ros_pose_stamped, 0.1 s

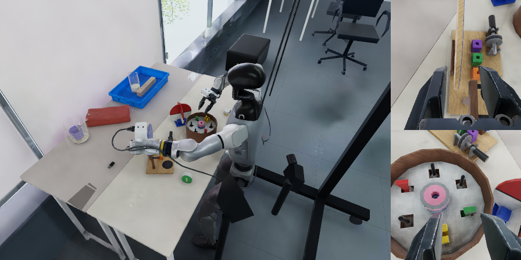R 231 -117 135, 31 67 -68, 93 -37 6, 36. L 368 213 169, 30 -69 -66, -91 -42 3, 30. Camera -102 813 966, 26 -66 -70, -93 -38 1
right_pose: {position: {x: 0.2306, y: -0.1173, z: 0.1348}, orientation: {x: -0.751, y: -0.523, z: -0.349, w: 0.201}}
right_gripper: {position: 0.0355}
left_pose: {position: {x: 0.3676, y: 0.2126, z: 0.1692}, orientation: {x: 0.770, y: -0.486, z: 0.341, w: 0.233}}
left_gripper: {position: 0.0300}

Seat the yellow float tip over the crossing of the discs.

right_pose: {position: {x: 0.2248, y: -0.1162, z: 0.1284}, orientation: {x: -0.761, y: -0.535, z: -0.318, w: 0.184}}
right_gripper: {position: 0.0358}
left_pose: {position: {x: 0.3699, y: 0.1838, z: 0.1938}, orientation: {x: 0.758, y: -0.451, z: 0.378, w: 0.281}}
left_gripper: {position: 0.0305}
